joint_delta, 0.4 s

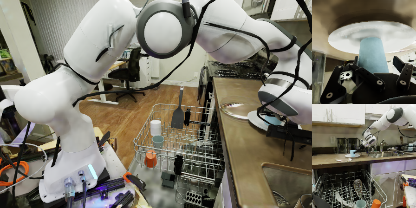R joints -41 45 7 -82 68 130 -112, 732 -338 59, 71 42 -56, -50 86 1, 88. Camera -24 -490 410, 52 72 -46, 81 -59 0

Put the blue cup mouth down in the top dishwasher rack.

R515520496525497522515500
